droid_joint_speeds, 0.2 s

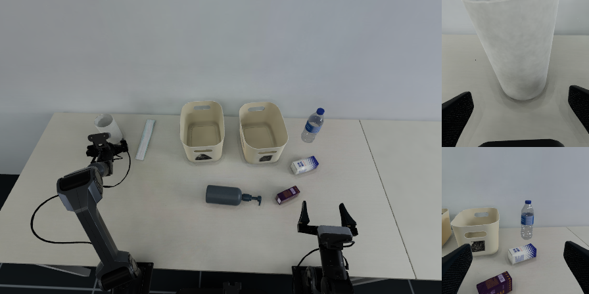R joints -3 1 2 0 4 -1, 189 -307 225, 100 -6 -3, -6 -100 2, 105. L joints 23 131 -70 11 -29 3, 531 509 54, 84 27 -48, 26 -96 -7, 105. Camera -81 -6 952, 56 2 -83, 2 -100 -1

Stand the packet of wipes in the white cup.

[0.00, 0.00, 0.00, 0.00, 0.00, 0.00, 0.01, -0.10, -0.15, -0.36, 0.05, 1.19, -0.02, 0.06]
